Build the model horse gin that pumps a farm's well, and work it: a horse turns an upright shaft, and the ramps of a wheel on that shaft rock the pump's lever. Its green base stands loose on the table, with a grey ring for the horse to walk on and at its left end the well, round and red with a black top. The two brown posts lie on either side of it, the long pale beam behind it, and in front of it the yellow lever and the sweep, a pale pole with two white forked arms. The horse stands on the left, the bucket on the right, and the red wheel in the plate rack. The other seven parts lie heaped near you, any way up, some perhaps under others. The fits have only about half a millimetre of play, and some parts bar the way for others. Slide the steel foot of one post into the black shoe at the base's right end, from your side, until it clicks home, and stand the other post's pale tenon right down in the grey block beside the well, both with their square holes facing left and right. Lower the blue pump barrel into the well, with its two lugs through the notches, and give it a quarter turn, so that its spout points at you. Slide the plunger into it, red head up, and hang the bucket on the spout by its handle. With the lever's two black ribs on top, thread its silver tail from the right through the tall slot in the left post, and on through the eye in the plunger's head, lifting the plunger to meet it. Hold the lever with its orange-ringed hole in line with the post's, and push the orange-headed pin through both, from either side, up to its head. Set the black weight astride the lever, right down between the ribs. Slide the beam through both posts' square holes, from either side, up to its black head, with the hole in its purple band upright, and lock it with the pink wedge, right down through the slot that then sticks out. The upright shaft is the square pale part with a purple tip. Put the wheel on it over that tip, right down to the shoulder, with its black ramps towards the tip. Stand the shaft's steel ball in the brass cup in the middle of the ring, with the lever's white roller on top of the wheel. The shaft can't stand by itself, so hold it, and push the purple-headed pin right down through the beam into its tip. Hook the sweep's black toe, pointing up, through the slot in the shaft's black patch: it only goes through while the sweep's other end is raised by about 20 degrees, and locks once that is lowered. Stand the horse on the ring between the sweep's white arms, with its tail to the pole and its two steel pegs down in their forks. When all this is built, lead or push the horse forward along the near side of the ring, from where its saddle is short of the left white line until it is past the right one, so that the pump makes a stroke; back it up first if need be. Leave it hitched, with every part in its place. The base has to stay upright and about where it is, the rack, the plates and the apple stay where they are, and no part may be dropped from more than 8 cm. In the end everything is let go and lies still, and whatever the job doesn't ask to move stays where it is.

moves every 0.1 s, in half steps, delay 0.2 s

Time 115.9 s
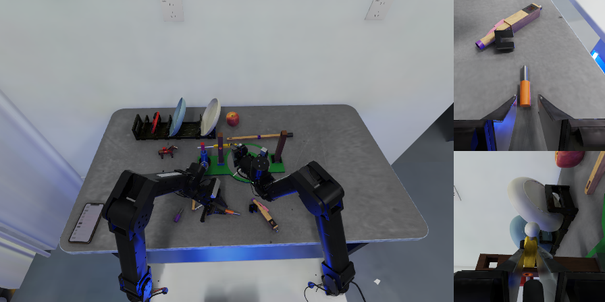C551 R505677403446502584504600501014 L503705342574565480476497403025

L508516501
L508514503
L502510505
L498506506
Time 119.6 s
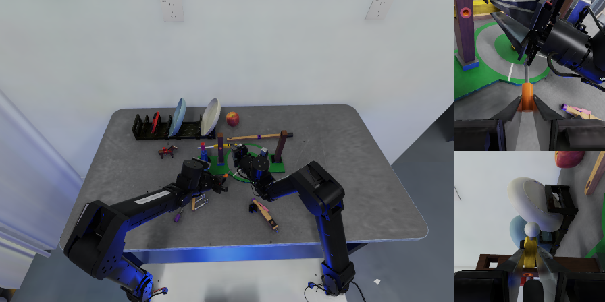C551 R505676403446502584504600500014 L500682368561555557579464450013

L492476540495454490490
L491480537493454489490
L489482536493456489490
L489486536493456489490
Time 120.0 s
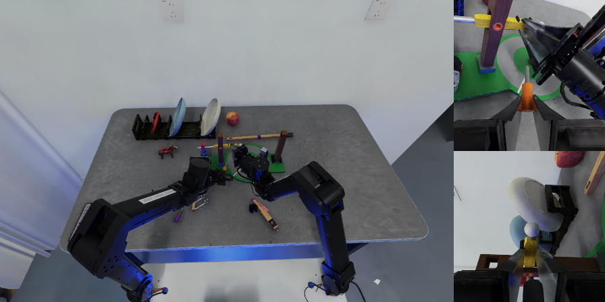C551 R505676403446502584504600500013 L499680374547555569587457475013

L489486536493454491490
L491488535496468494490
L491490531500482496490
L495490526503492497490
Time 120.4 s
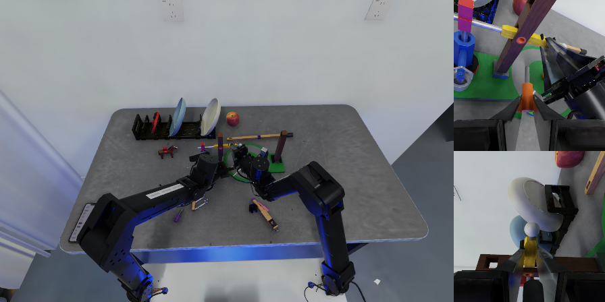C551 R505676403446502584504600500013 L498679380532557575588452499013

L495488524504494500490
L498486523504494500490
L496486522504494500490
L495488524503494499490
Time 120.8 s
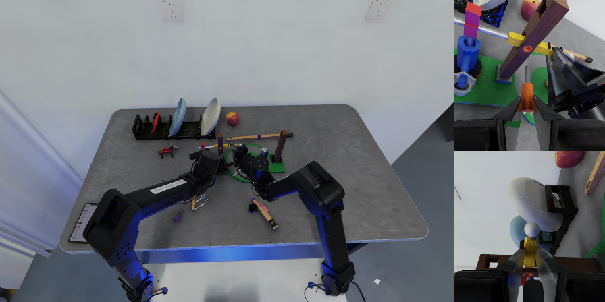C551 R505676403446502584504600500013 L497680383530558576587451502013

L495488519504496500490
L498490512
L499488508
L500488506
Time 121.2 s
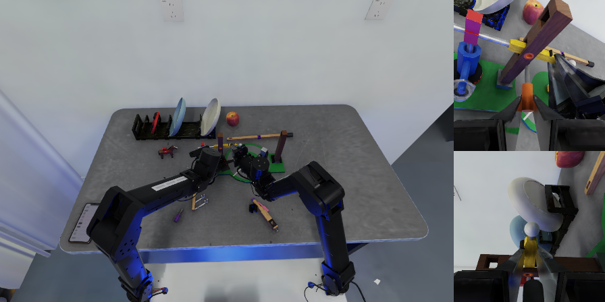C551 R505676403446502584504600500013 L497680385529558576587451504013

L500488506
L500488506
L500490506
L499492504
L499494502
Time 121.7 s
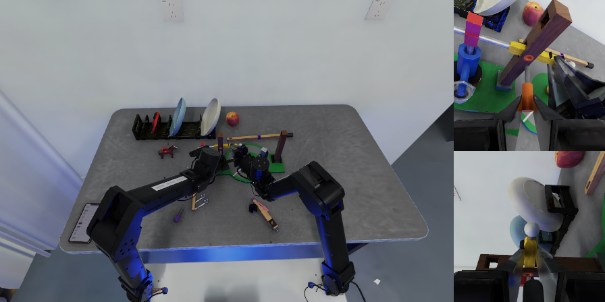C551 R505676403446502584504600500013 L497679386529557577587451504013

L499496502
hold
hold
hold
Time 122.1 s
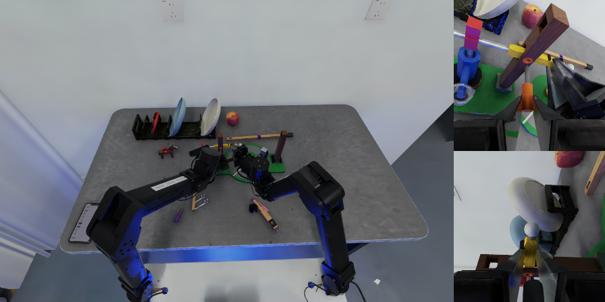C551 R505676403446502584504600500013 L497678386528556578587451504013

hold
L500498506
L498498510498498499490
L500500506
L498506499
L499506497
L499506497
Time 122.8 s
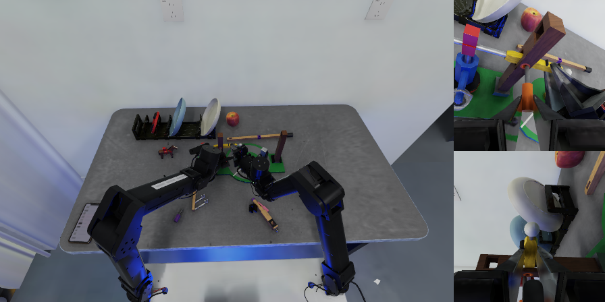C551 R505676403446502584504600500013 L497677388528556578587451504013

L499506497
L501506498
L501504498
hold
hold
